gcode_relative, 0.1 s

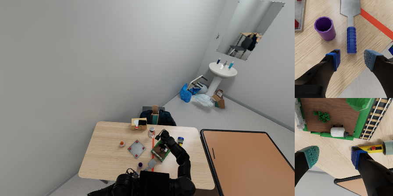R 345 -130 135, -15 -23 -96, 86 -52 0, 54. L 116 104 58, 52 -51 -69, -71 -70 -2, 41. Camera -75 47 1195, 70 1 -72, 4 -100 2

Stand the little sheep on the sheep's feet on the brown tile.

T1 G91 G1 X1.2 Y-1.1 Z3.3 A-0.3 B-0.3 C0.1 S54.7
T2 G91 G1 X0.0 Y0.0 Z0.0 A0.0 B0.0 C0.0 S41.6
